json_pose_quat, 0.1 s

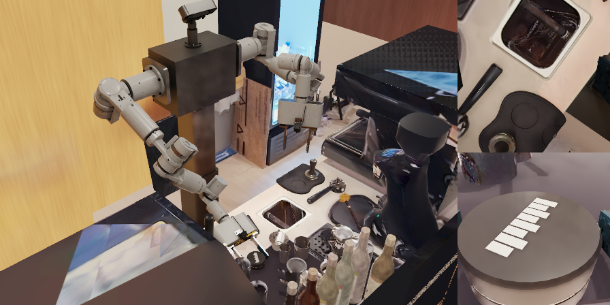R 612 -228 27, 96 -8 -26, -8 -100 0, 77. L 474 107 287, 14 -20 -97, -82 -58 0, 78. Base. Camera 1412 -1075 1282, -61 55 -56, 67 74 0
{"right": {"position": [0.612, -0.228, 0.027], "rotation": [0.026, 0.793, -0.030, 0.608], "gripper": 0.077}, "left": {"position": [0.474, 0.107, 0.287], "rotation": [0.056, 0.881, -0.457, 0.111], "gripper": 0.078}, "base": [0.000, 0.000, 0.000]}

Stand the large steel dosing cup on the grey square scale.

{"right": {"gripper": 0.078}, "left": {"position": [0.473, 0.107, 0.287]}}
